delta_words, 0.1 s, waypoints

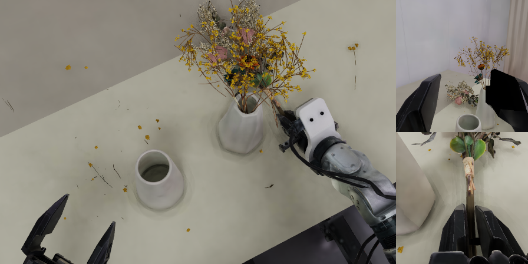R 153 821 294, -48 52 71, 83 0 56, 9. L -126 559 79, 48 -25 84, 86 -2 -50, 59. Camera 841, 0 95 31, 100 0 0

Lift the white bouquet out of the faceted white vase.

R right 9 up 51 away 3 tipaway 6 cw 5 tipleft 8 close 9 L right 0 tipaway 0 open 1
